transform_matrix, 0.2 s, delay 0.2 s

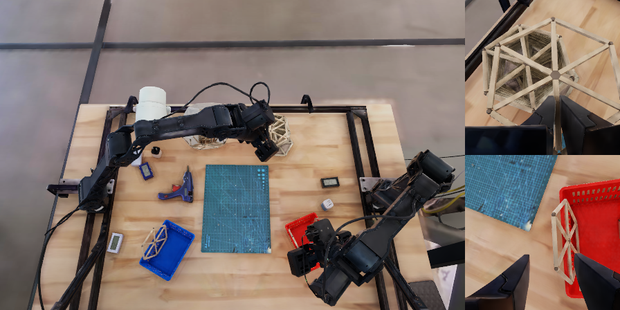R -172 -184 154, 28 36 -89, 34 -90 -26, 34. L 171 -80 178, 33 -51 -79, -85 -53 -1, 4. Camera -305 15 1054, 42 0 -91, -1 -100 0
right matrix: 0.898 0.344 0.275 -0.172 0.234 -0.901 0.364 -0.184 0.373 -0.263 -0.890 0.154; gripper: 0.034
left matrix: 0.414 -0.848 0.331 0.171 -0.674 -0.530 -0.514 -0.080 0.612 -0.010 -0.791 0.178; gripper: 0.004

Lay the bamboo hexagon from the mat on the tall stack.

right matrix: 0.898 0.344 0.274 -0.172 0.234 -0.901 0.364 -0.184 0.372 -0.263 -0.890 0.154; gripper: 0.035
left matrix: 0.426 -0.838 0.340 0.185 -0.667 -0.545 -0.508 -0.092 0.611 -0.011 -0.792 0.177; gripper: 0.000
